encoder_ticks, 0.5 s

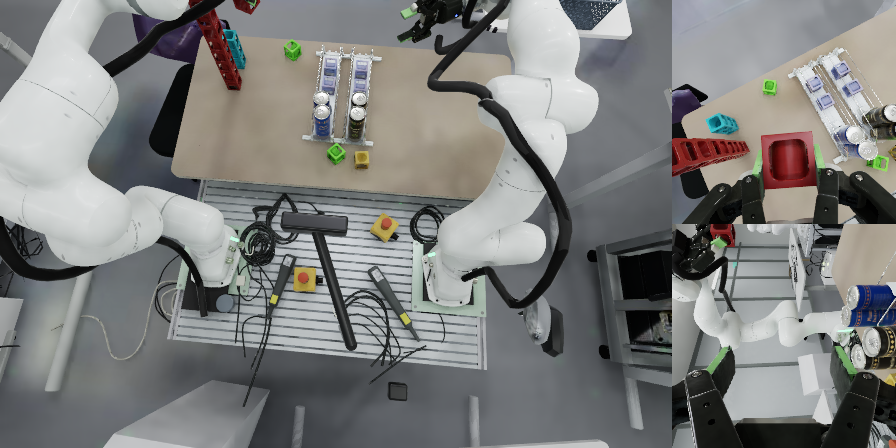R joints -1 32 1 -80 72 65 -26, 559 -150 312, -50 86 -9, 5 -8 -100, 74. L joints -13 -29 -3 -120 -7 123 11, 497 246 427, 48 -22 -85, -40 -92 1, 45. Camera -213 -27 1042, 26 1 -96, 8 -100 1
2032,2412,2064,1143,2869,2790,1751,74,1900,1716,2015,684,1968,3445,2173,45

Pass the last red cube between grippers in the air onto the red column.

2033,2412,2062,1143,2869,2789,1751,74,2008,1749,2053,772,2049,3378,2060,5
